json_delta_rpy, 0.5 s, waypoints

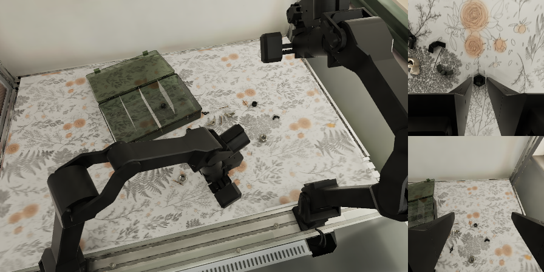R 353 -315 294, 76 -2 -65, -3 -100 -1, 86. L 156 -89 17, 6 -16 -99, -96 -29 -1, 22. Camera -119 7 716, 52 -12 -84, -23 -97 0

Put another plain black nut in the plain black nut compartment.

{"right": {"position": {"x": 0.2, "y": 0.0, "z": 0.6}, "rotation": {"roll": 0.0, "pitch": -0.1, "yaw": 0.0}}, "left": {"position": {"x": 0.6, "y": 0.1, "z": -1.2}, "rotation": {"roll": 0.2, "pitch": 0.0, "yaw": 0.1}, "grip": 0.00}}
